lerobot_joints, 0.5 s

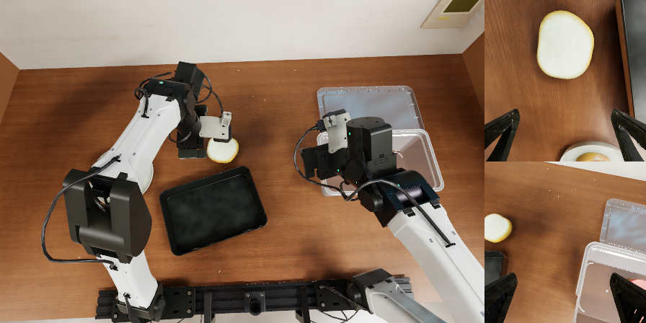R joints 13 67 53 -33 -1 -1, 324 -167 202, 66 19 -73, 26 -97 -1, 91. L joints -16 117 98 -64 3 76, 403 131 114, 11 -9 -99, -99 3 -11, 92. Camera 67 26 789, 37 -1 -93, -5 -100 -1
{"right_j1.pos": 13.4, "right_j2.pos": 66.9, "right_j3.pos": 52.7, "right_j4.pos": -32.8, "right_j5.pos": -1.3, "right_j6.pos": -0.5, "right_grip.pos": 99, "left_j1.pos": -15.6, "left_j2.pos": 116.7, "left_j3.pos": 97.8, "left_j4.pos": -64.1, "left_j5.pos": 2.7, "left_j6.pos": 76.3, "left_grip.pos": 100}

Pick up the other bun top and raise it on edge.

{"right_j1.pos": 14.5, "right_j2.pos": 65.6, "right_j3.pos": 52.8, "right_j4.pos": -33.0, "right_j5.pos": 0.0, "right_j6.pos": -0.4, "right_grip.pos": 100, "left_j1.pos": -18.7, "left_j2.pos": 122.6, "left_j3.pos": 98.9, "left_j4.pos": -60.0, "left_j5.pos": 4.4, "left_j6.pos": 88.6, "left_grip.pos": 100}
